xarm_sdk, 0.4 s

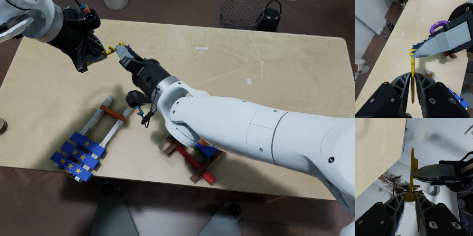R 555 130 261, 62 78 -6, -34 34 88, 13. L 542 182 244, 32 -32 -89, -89 -43 -17, 7. Camera 181 -62 745, 41 7 -91, 17 -99 0
right.set_servo_cartesian([554.8, 130.3, 260.9, 93.9, 28.6, 143.2])
right.set_gripper_position(146)
left.set_servo_cartesian([541.5, 181.5, 244.4, -169.4, -25.0, -68.8])
left.set_gripper_position(77)

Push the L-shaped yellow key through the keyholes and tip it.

right.set_servo_cartesian([554.8, 130.3, 261.0, 93.9, 28.6, 143.1])
right.set_gripper_position(0)
left.set_gripper_position(255)
